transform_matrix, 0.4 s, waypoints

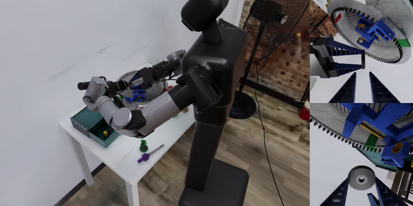R 417 -13 187, 76 33 -57, -62 65 -45, 48. L 423 43 216, -4 -83 -56, 76 33 -55, 26. Camera -151 858 1044, 31 -65 -70, -90 -44 1
right matrix: -0.218 -0.617 0.756 0.417 -0.688 0.647 0.328 -0.013 -0.692 -0.449 -0.566 0.187; gripper: 0.048
left matrix: -0.644 0.764 -0.041 0.423 0.447 0.332 -0.831 0.043 -0.621 -0.554 -0.555 0.216; gripper: 0.026

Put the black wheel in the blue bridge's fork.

right matrix: -0.218 -0.617 0.757 0.417 -0.687 0.647 0.330 -0.013 -0.693 -0.448 -0.565 0.187; gripper: 0.004
left matrix: -0.648 0.760 -0.048 0.422 0.447 0.329 -0.832 0.011 -0.616 -0.560 -0.553 0.191; gripper: 0.025
